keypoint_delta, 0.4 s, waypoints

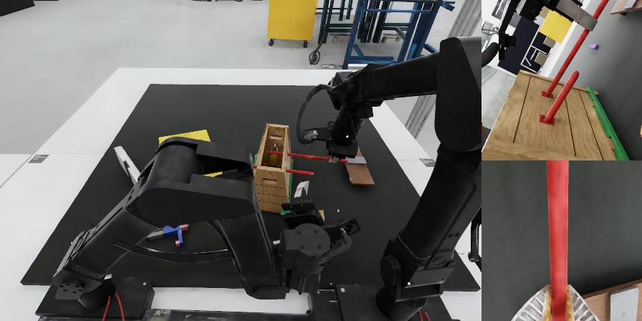R 252 459 549, 3 97 26, 17 -26 95, 7. L 159 444 382, 29 0 96, 49 86 -15, 90. Camera 563, 0 65 76, 100 0 0

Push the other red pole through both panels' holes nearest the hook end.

R490500502507498504505501491 L500500500502504499498496501
